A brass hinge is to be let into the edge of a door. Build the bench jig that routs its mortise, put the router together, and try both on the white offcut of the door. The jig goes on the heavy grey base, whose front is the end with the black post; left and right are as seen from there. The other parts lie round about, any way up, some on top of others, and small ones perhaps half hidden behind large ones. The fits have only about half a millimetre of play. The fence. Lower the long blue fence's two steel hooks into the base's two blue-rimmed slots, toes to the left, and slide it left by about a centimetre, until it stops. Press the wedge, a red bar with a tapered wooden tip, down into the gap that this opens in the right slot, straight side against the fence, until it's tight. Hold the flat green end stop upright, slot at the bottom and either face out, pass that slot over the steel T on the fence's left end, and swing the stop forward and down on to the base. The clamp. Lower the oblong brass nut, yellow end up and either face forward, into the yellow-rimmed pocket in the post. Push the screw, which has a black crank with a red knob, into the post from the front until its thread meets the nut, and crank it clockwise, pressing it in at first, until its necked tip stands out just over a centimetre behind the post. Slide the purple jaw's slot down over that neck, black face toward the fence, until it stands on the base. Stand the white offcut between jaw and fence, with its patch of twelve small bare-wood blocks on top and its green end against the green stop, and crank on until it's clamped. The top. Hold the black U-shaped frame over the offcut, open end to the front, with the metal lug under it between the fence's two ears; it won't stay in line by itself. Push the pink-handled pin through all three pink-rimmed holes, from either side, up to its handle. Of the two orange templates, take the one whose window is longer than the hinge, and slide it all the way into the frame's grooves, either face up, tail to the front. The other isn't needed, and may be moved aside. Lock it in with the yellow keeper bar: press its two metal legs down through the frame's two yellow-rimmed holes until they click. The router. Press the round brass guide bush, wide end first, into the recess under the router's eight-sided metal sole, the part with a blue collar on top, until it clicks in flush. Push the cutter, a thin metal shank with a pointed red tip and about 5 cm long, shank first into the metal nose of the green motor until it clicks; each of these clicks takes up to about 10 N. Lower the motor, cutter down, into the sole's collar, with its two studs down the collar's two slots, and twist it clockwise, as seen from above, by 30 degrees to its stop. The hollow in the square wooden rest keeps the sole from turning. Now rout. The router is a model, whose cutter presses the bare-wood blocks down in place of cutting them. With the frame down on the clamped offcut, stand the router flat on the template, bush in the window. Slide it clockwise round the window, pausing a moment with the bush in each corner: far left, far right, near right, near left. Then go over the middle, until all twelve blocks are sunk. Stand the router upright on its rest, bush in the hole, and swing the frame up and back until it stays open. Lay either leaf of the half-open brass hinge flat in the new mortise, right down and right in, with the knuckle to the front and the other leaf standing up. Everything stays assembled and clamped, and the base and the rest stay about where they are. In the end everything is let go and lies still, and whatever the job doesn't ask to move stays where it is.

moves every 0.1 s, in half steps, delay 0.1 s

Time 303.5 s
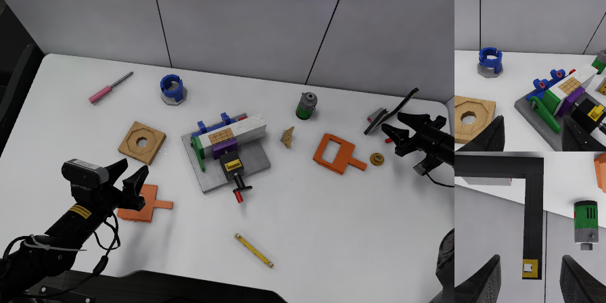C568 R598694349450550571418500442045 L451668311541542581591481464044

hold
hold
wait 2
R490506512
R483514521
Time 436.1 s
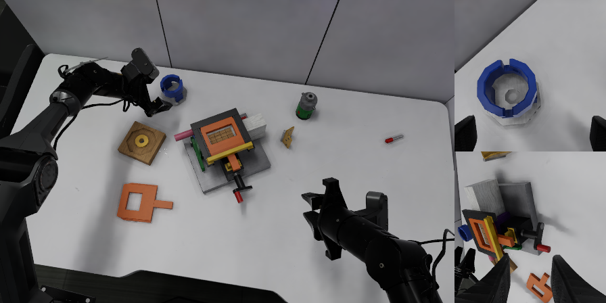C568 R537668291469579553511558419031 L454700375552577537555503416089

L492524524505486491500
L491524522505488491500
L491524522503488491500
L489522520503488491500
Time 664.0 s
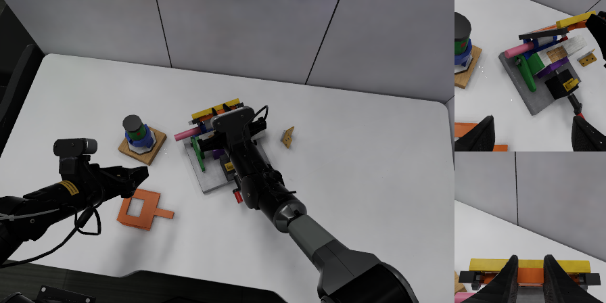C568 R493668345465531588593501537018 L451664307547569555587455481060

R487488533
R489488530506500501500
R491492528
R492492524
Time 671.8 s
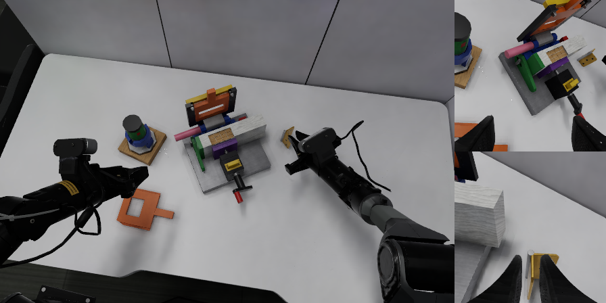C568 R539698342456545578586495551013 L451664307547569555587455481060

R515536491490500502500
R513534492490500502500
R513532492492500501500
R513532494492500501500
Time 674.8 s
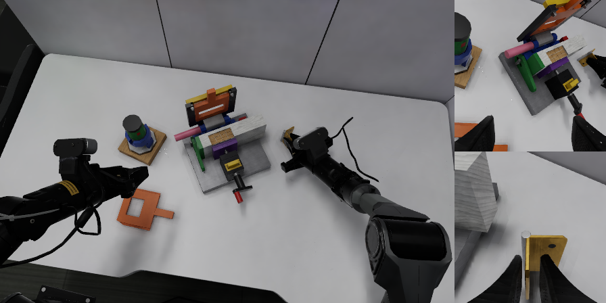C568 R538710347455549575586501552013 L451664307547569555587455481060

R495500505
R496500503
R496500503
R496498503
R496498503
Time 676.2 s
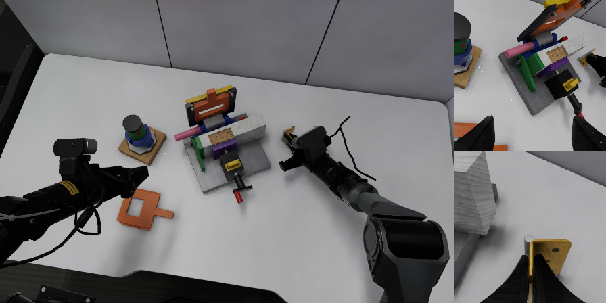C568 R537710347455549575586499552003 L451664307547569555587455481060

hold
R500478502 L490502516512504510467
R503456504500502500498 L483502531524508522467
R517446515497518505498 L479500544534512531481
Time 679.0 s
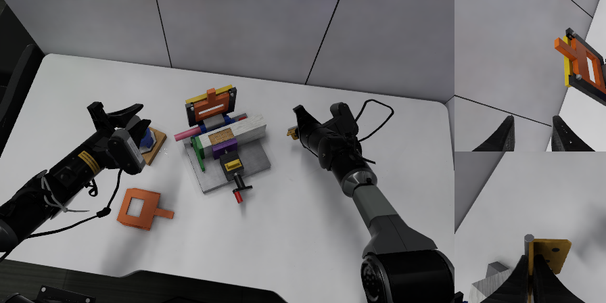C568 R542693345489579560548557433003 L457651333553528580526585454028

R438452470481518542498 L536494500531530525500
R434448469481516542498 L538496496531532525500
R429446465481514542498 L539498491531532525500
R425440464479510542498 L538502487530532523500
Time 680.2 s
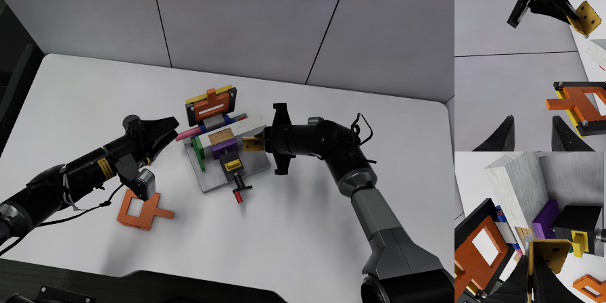C568 R514678330452579537503544410003 L473652325579520558482598492028

R443432461485496529498 L521512482516524511500
R440428457483496531498 L523512480518526511500
R445432461485496529498 L521512480518524509500
R449432460487494529498 L519512481516522510500
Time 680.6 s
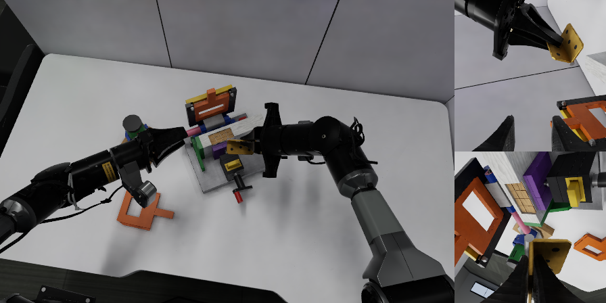C568 R506671325440574530497536407003 L477653320586520548475597504028

R455434461488494526498 L515512483513520508500
R459436462488494524498 L512512486512518508500
R464442466489494520498 L510510488511514506500
R469450471492494515498 L507508493509512505500
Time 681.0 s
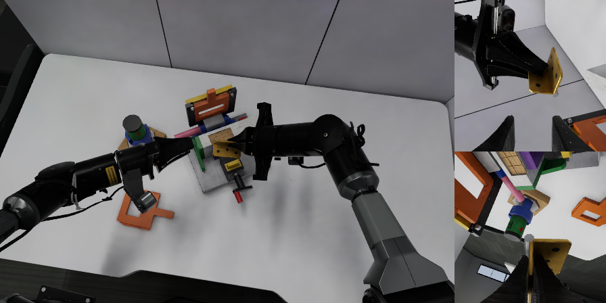C568 R499664321430567525494529404003 L480655316590521539472595515028

R480460479496496511498 L507510491509512505500
R487468486499496506498 L509512490507512505500
R492472489 L507512491507512505500
R494474489 L507510491507512503500
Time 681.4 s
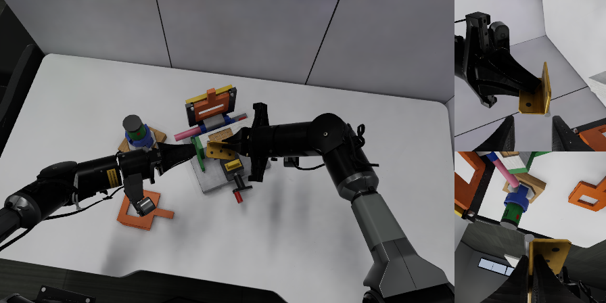C568 R497661319427565523493526404003 L481656313592521533471593522028

R494476489 L507510491507512503500
R494478489 L507510493507512503500
R494480491 L505508495505508503500
R497488494 L502506502
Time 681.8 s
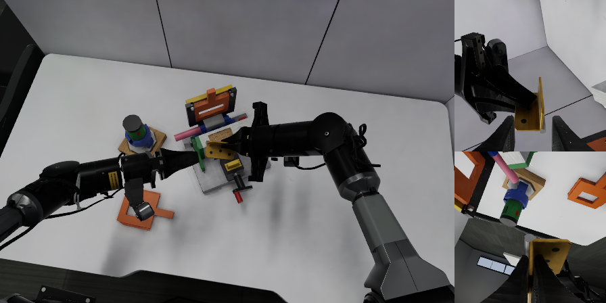C568 R497659319427565522494526404003 L483657311594522527471592527028

R497494496 L501504506
L499502506
L499502508
L499502508
L499502506
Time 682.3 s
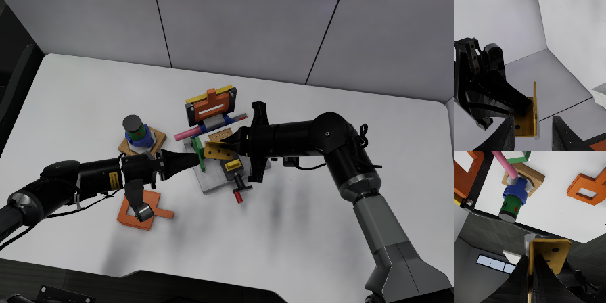C568 R496658318426564522495526404003 L483657310594522526471591529028

L499502504
hold
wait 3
L515504506
L528506508
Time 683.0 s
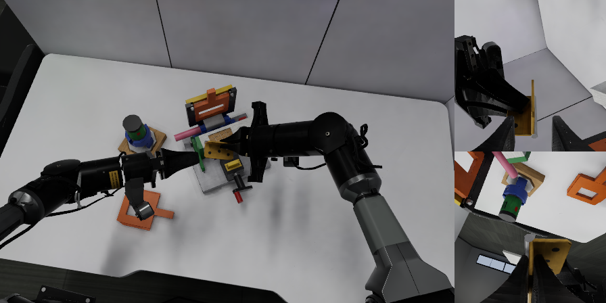C568 R496658318426564522495526404003 L483657311594522526470591528028

L526506508
L524506508
L520508511
L520508511
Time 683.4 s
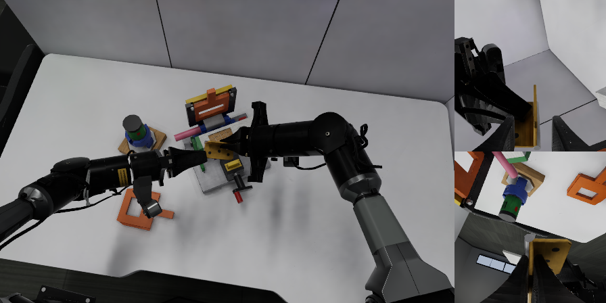C568 R496658318426564522495526404003 L487658312594521525472591529028

L518508509
L513506508
L513506508
L513506508
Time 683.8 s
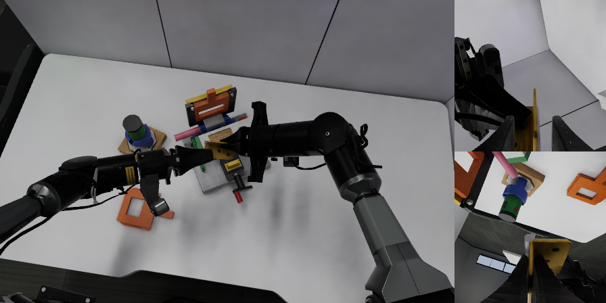C568 R496658318426564522495526404003 L489659313594521525471591529028

L511506506
L509506505
L509506505
L505504505
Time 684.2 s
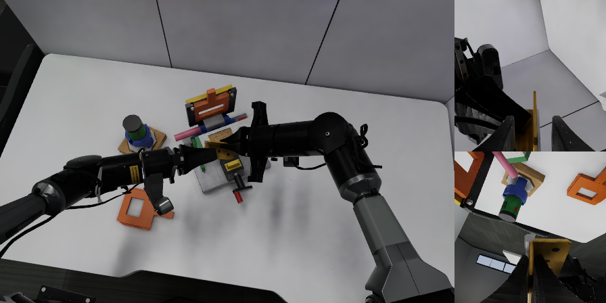C568 R496658318426564522495526404003 L491659313594521525471591529028

L503504504
L503504504
L500504502
L500504502
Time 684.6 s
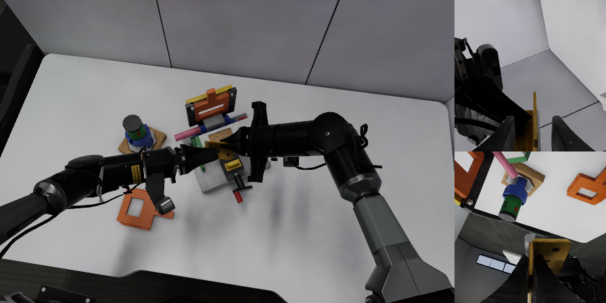C568 R496658318426564522495526404003 L492659314594522526471591529028

hold
hold
hold
L500500500500500500473
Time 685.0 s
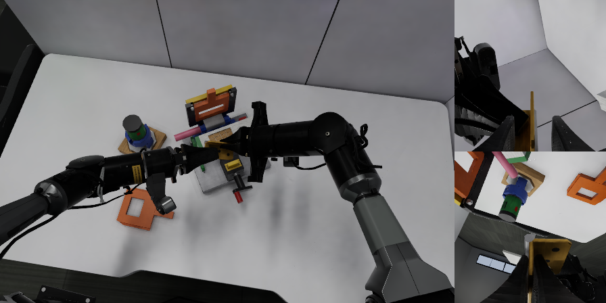C568 R496658318426564522495526404003 L492660314594522527470591528028

L500500500500500500473
L500500500500500500487
hold
hold
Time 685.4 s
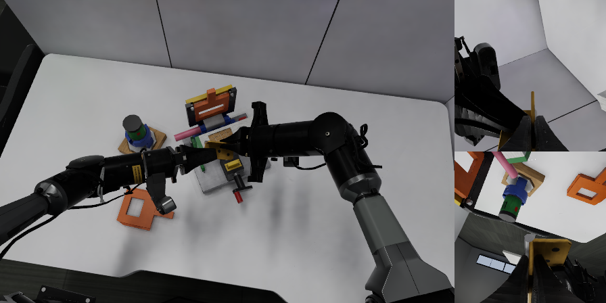C568 R496658318426564522495526404003 L492660314594522526470591528003

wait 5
R500500500500500500514
R500500500500500500512
R500500500500500500508
L502498498
R500504502 L502496498
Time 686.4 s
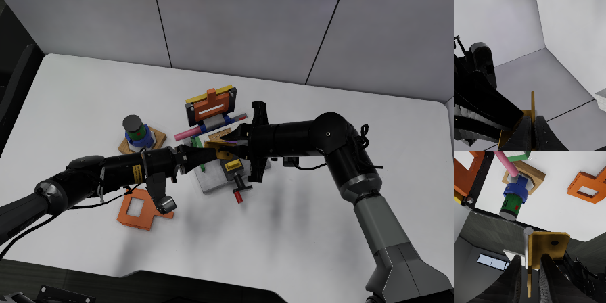C568 R496657318426564522494526404013 L491660314593523527469591528003

R500504502 L502496498
R516492497 L502496498
R534482494500502498500 L502496498
R547476488501502496500 L502496498
R558474484503504493500 L502496498
R568496472509506482500 L503500504487496492498
R575520463514508473500 L504504510472492489498
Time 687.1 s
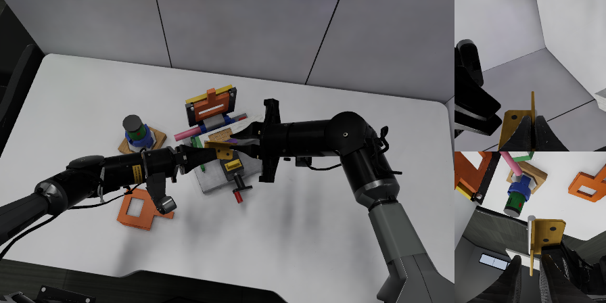C568 R502652316427564524493528404013 L492660314593523527470591528003

R558526472510506476500 L504504510474494488498
R561530476514508473500 L504504512470492489498
R568534470517508471500 L505502515467490487498
R562532471516508473500 L503500518472490489498
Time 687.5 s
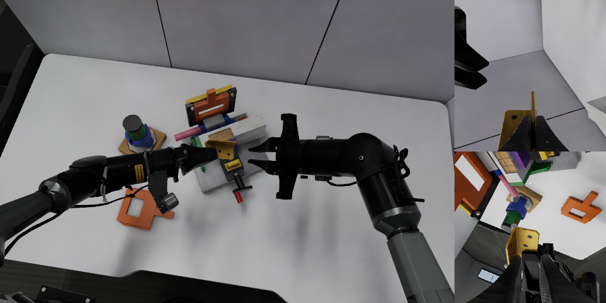C568 R511655310436571530494535406013 L492662315593523527473596512003

R564534471517506471500 L503502518472490489498
R567538466519506468500 L503504520467490487498
R562534469518504473500 L501502518472490489498
R565534467517502471500 L501504518469490487498
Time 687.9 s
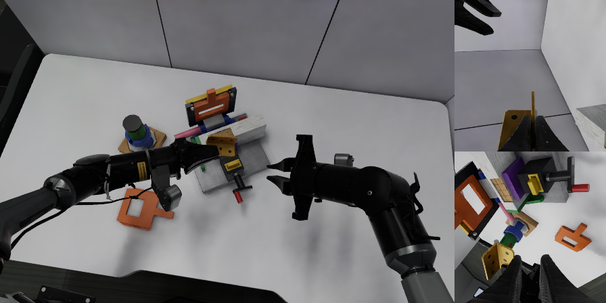C568 R520659303448576539497544410013 L493664317593523528478597493003

R569536462519502468500 L501504520469490487498
R561534465517502471500 L503502518472490489498
R563536463517500469500 L501502518469490487498
R564540459519500466500 L501504520467488487498
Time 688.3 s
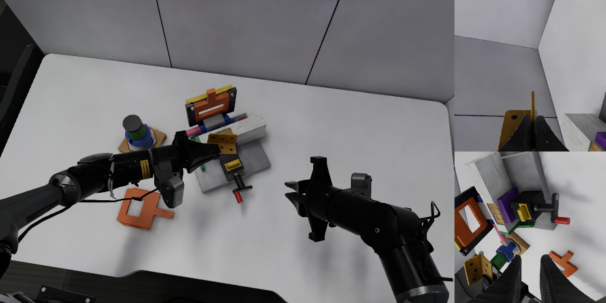C568 R529664296459579546503552414013 L493666319593523529484596476003

R557534464517498471500 L501504518472490489498
R539524481511498480500 L501504520467488487498
R522512496506498489500 L502506522463488486498
R512508502503500493500 L500508526459486483498
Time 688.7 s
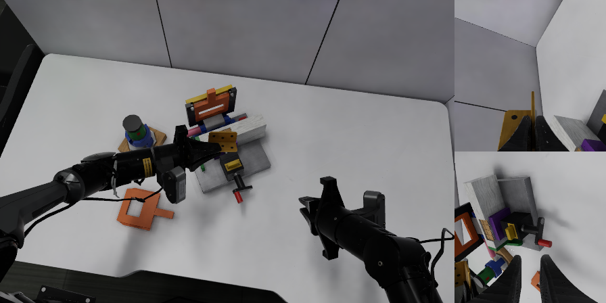C568 R535667291468579551509557418013 L494668321592524530491590458003

R511506502503500495500 L500510526456484481498
R510508500 L500510526454484481498
R510508500 L502510524454484481498
R508506501 L500508524456484481498
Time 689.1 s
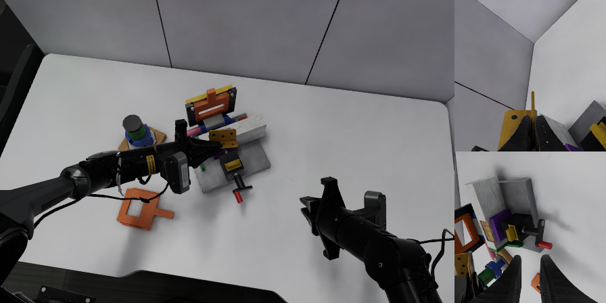C568 R536668291468579552510558419013 L494671324592524532502577436003

R506502501 L500510524456484481498
L500510524456484481498
L500510526456484481498
L500510524456484481498
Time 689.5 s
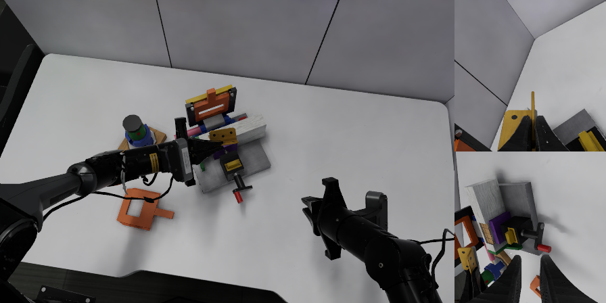C568 R537668291469579553511558419013 L494675327591525534514558419003

L500510524456484481498
L500510524456484479498
L500510524458484479498
L498510525458484479498
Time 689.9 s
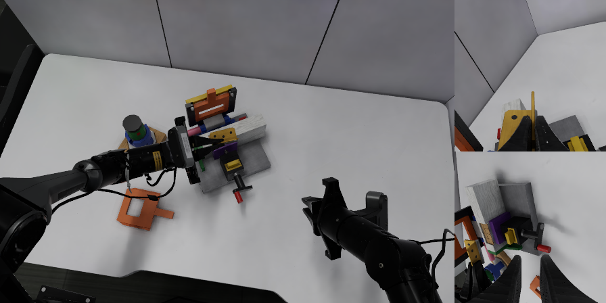C568 R537668291469579553511558419013 L495679329590526535526533409003

L498510525458484481498
L496516527464486482498
L496518527471488485498
L496516523480492489498
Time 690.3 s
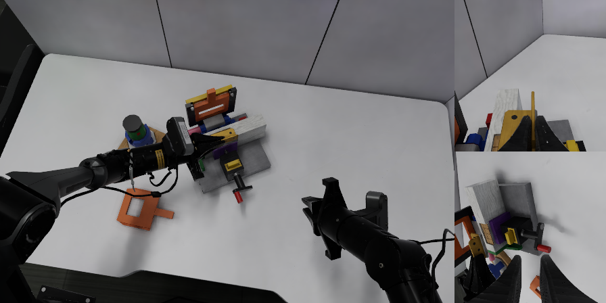C568 R537668291469579553511558419013 L495683332589526537536509407003

L495512521491496493498
L495508517
L494506515
L494506515
